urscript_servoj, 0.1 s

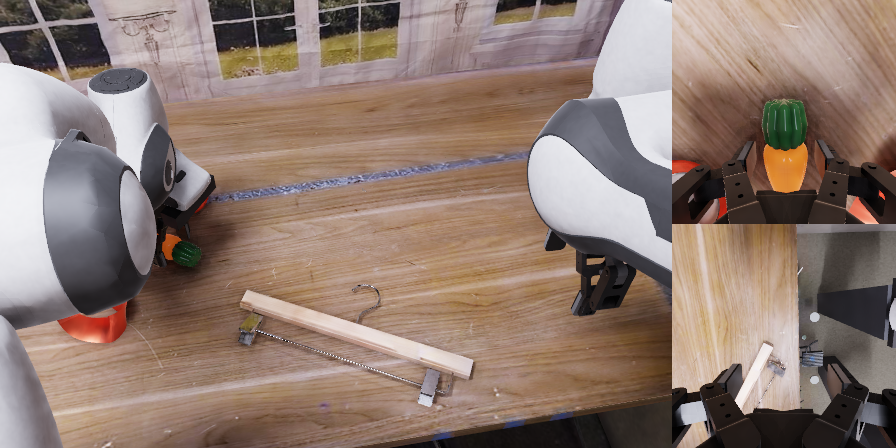R joints -1 -39 3 -155 2 116 49, 330 -237 289, -2 -1 -100, -100 6 2, 76. L joints 2 41 -5 -101 6 142 77, 657 218 27, 0 0 -100, -79 62 0, 53. Camera -16 77 860, 62 -12 -78, -18 -98 0
servoj([-0.0173, -0.6751, 0.0597, -2.7134, 0.0353, 2.0176, 0.8536]) # right
rq_move(27) # right
servoj([0.0361, 0.7154, -0.0893, -1.7682, 0.0977, 2.4775, 1.3373]) # left
rq_move(96) # left

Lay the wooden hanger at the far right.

servoj([-0.0022, -0.5491, 0.1274, -2.7127, 0.0833, 2.1464, 0.9778]) # right
rq_move(29) # right
servoj([0.0368, 0.7050, -0.0899, -1.7788, 0.0972, 2.4776, 1.3372]) # left
rq_move(76) # left
